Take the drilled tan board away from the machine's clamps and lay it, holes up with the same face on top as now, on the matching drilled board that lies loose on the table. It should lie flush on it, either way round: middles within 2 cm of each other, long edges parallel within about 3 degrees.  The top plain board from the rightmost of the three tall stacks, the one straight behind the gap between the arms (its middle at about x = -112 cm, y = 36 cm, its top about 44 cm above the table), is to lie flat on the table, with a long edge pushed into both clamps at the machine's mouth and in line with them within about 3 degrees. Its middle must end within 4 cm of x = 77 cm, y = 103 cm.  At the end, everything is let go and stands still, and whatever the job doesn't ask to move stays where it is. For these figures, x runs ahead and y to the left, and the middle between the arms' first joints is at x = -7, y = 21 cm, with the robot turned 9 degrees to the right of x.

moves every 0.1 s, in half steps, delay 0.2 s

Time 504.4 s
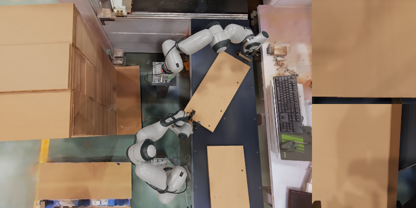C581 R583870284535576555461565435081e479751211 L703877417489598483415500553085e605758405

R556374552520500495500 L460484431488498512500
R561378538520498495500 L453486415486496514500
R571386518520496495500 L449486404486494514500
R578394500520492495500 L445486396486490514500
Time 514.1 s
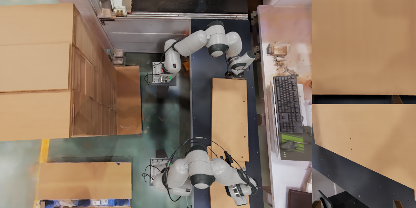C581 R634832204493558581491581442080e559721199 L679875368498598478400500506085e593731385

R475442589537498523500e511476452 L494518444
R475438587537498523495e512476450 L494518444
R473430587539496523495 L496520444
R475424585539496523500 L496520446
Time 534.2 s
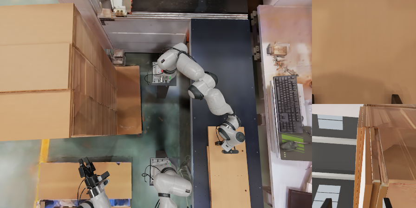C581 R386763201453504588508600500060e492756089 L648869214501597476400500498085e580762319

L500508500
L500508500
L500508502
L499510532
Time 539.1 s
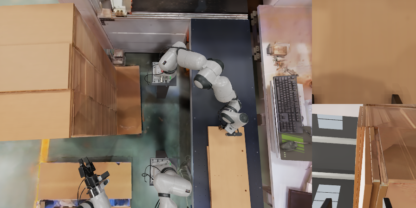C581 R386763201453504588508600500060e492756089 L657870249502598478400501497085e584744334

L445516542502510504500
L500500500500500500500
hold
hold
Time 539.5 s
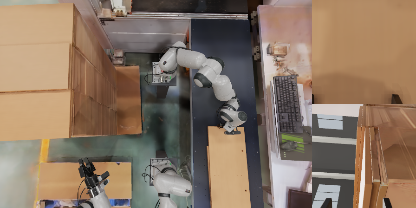C581 R386763201453504588508600500060e492756089 L655870252502598479400502498085e583741335

hold
hold
hold
L499508520500504502500
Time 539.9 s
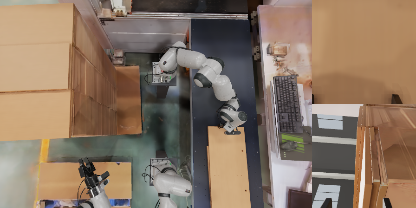C581 R386763201453504588508600500060e492756089 L656870252502598479400501498085e584741335

L501516540502510502500
L499516536500510502500
L497516528500510502500
L493516518498508502500
L488514508498508502500
L486512496496508502500
L484512486496508500500
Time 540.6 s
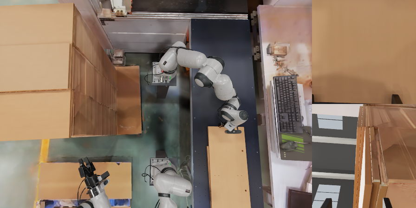C581 R386763201453504588508600500060e492756089 L657871254501598479400501498085e584742336

L485512474496506500500
L483512461494506500500
L484510449494506500500
L482510443494504502500
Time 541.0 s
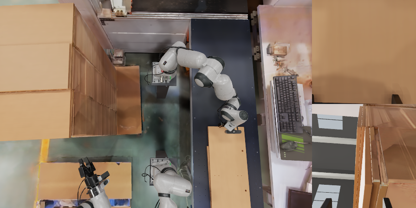C581 R386763201453504588508600500060e492756089 L657870254501598479400501499085e584742336

L482512439494504502500
L482512443
L500500500500500500500
L500500500
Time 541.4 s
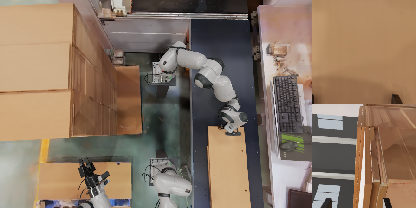C581 R386763201453504588508600500060e492756089 L657870249501597478400502500085e584743335

L500500514
L500500514
L495488526
L491476538
L476474559502502502500
L460474581
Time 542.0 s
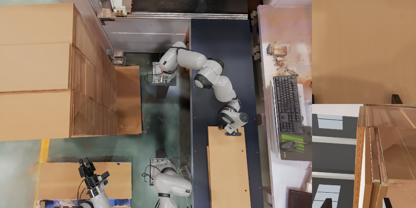C581 R386763201453504588508600500060e492756089 L657870249501597478400501500085e585744335

L451480585
L446484580502506500500
L454496557500506500500
L463502533498506498500
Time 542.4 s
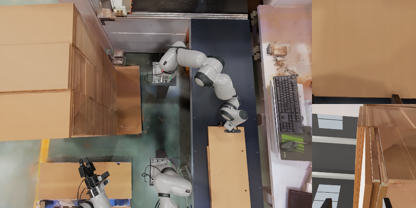C581 R386763201453504588508600500060e492756089 L655871257500598480400500499085e584741337

L476504513496506498500
L482504501494506496500
L488496490494506496500
L489490482494506496500
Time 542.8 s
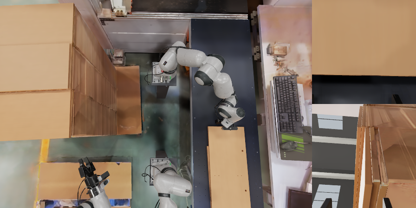C581 R386763201453504588508600500060e492756089 L651875262499598482400499499085e584739338

L491484478494506496500
L495480474494506496500
L497478474492504496500
L499480474492504496500
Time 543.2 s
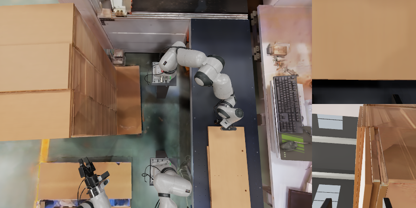C581 R386763201453504588508600500060e492756089 L650877261499598482400499500085e584740337

L499482474492502498500
L497482474492502498500
L497482468492502498500
L495480464492502496500
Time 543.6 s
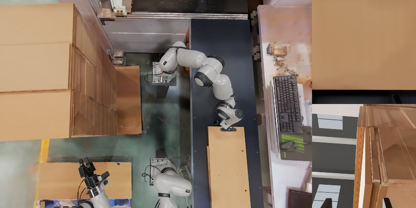C581 R386763201453504588508600500060e492756089 L650877259499598481400499501085e584741337

L495480456492502496500
L494478450492500498500
L494478444492500498500
L494474434490500498500
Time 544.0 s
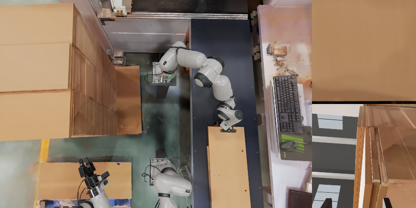C581 R386763201453504588508600500060e492756089 L650877256499598480400499501085e584742336

L492472426490502496500
L492472420490502496500
L490470418490502498500
L492470418492502498500
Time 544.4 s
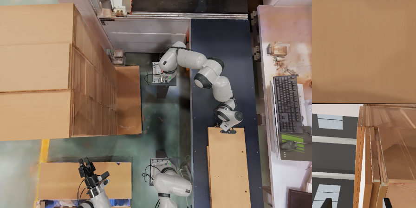C581 R386763201453504588508600500060e492756089 L650878254499598480400499500085e584743334

L492470420492502498500
L494470422492502498500
L494470422492502496500
L494470424492502496500
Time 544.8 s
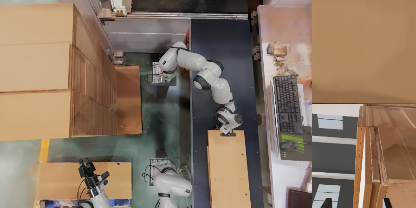C581 R386763201453504588508600500060e492756089 L649878248499598479400499500085e584746332

L494468424492502496500
L494468424492502496500
L496468424490502498500
L496468424490502498500
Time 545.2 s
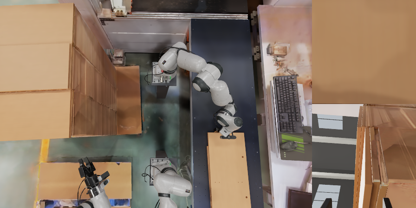C581 R386763201453504588508600500060e492756089 L649878242500598479400499499085e583748329

L496466422490502498500
L496466422492502498500
L494466420492502496500
L494466420490502496500
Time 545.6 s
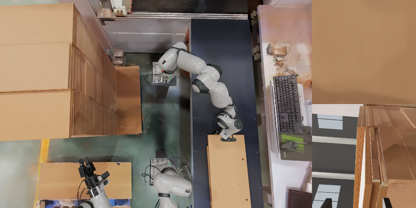C581 R386763201453504588508600500060e492756089 L649878237499598478400499499085e583751327

L496466420490502496500
L496464422490502498500
L496464424490502498500
L498464422490502496500
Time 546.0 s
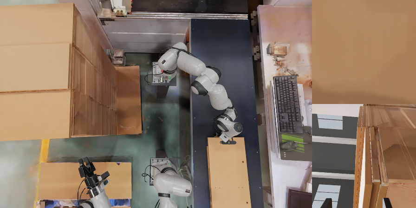C581 R386763201453504588508600500060e492756089 L648878231500598478400499498085e582754325

L498464422490500496500
L498464422490500496500
L498464422490500496500
L498462422490502498500
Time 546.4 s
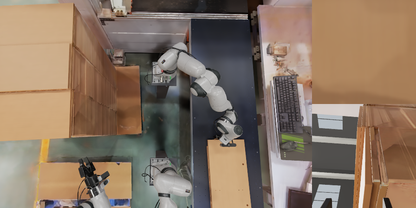C581 R386763201453504588508600500060e492756089 L648878226500597478400499498085e582758323

L498462422490502498500
L500462422490502496500
L500462426490500496500
L500462430490500496500
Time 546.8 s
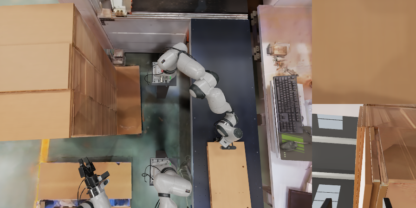C581 R386763201453504588508600500060e492756089 L647878221500597478400499497085e581762321

L502462448492502498500
L503462462492502498500
L505462474494502498500
L505462482494502498500
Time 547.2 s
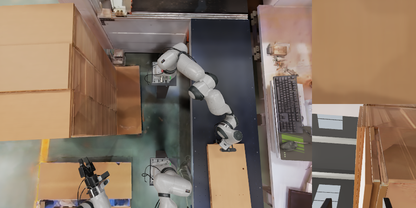C581 R386763201453504588508600500060e492756089 L647878217500597478400499497085e581765319

L506462488
L506462490496502498500
L506462490
L506462490
L504462490
L504464490
L502464490
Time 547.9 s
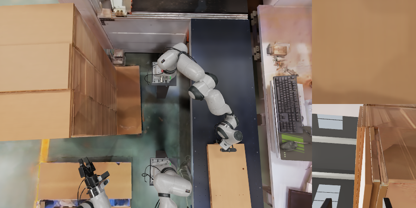C581 R386763201453504588508600500060e492756089 L647877217500598478400499497085e581766319

L500466490
L498472490
L496480490
L492488490
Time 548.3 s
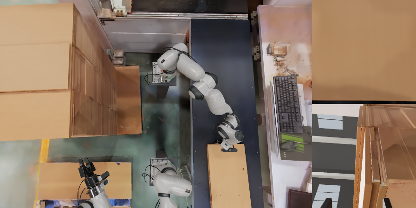C581 R386763201453504588508600500060e492756089 L649875217500597478400500497085e581765319

L490494492
L490498492
L490498492
L490498484
